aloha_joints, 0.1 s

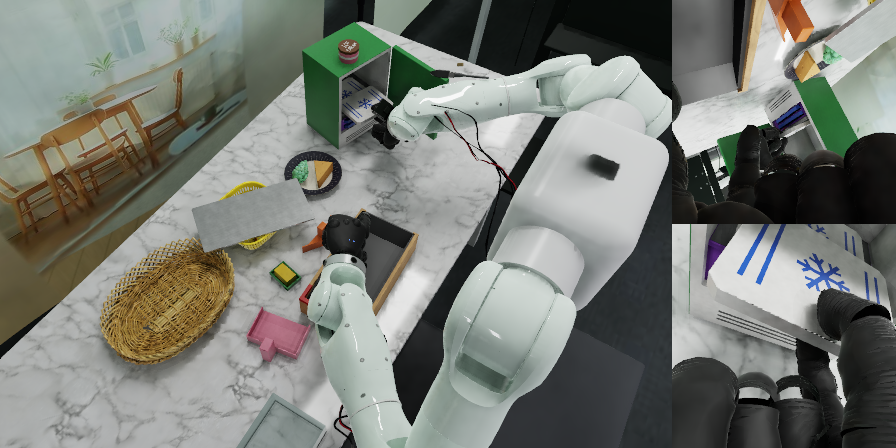R joints -60 -38 34 -95 125 -44 -68, 509 -373 117, 80 -59 -3, 3 -1 100, 7, tips 12 -132 194, 5 -151 185, -9 -130 105, 7 -131 92, 23 -123 99. L joints 92 -50 -55 -111 90 -22 9, 340 5 123, 14 -41 -90, 60 -69 41, 58, tips -43 109 208, -43 184 193, -21 130 100, -12 126 86, 11 123 92. Camera 24 545 1079, 32 -48 -82, -83 -55 0
[1.603, -0.876, -0.956, -1.929, 1.567, -0.376, 0.162, 0.61, -0.043, 0.109, 0.208, -0.043, 0.184, 0.193, -0.021, 0.130, 0.100, -0.012, 0.126, 0.086, 0.011, 0.123, 0.092, -1.046, -0.667, 0.602, -1.653, 2.175, -0.766, -1.194, 0.08, 0.012, -0.132, 0.194, 0.005, -0.151, 0.185, -0.009, -0.130, 0.105, 0.007, -0.131, 0.092, 0.023, -0.123, 0.099]

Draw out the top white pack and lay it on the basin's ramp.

[1.603, -0.876, -0.956, -1.929, 1.567, -0.376, 0.162, 0.63, -0.043, 0.109, 0.208, -0.043, 0.183, 0.193, -0.021, 0.130, 0.100, -0.012, 0.126, 0.086, 0.011, 0.123, 0.092, -1.093, -0.619, 0.580, -1.775, 2.146, -0.845, -1.228, 0.00, 0.012, -0.133, 0.194, 0.005, -0.151, 0.184, -0.010, -0.130, 0.105, 0.007, -0.131, 0.092, 0.023, -0.123, 0.099]
